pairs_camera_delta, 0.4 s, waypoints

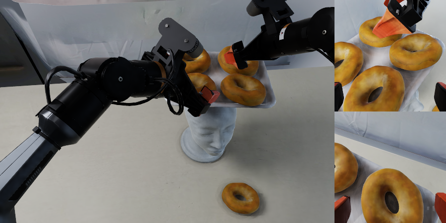R 187 -143 590, -33 -6 94, 88 -39 29, 99. L 56 -63 507, 64 -10 77, 63 64 -44, 99. Camera 727, 0 -61 -79

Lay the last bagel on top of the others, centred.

R: position x=+25 y=-2 z=-22 rotation rx=-0.5 ry=+0.9 rz=+1.8 grip=+1 | L: position x=+16 y=+50 z=-27 rotation rx=+6.9 ry=+0.3 rz=+2.3 grip=+1
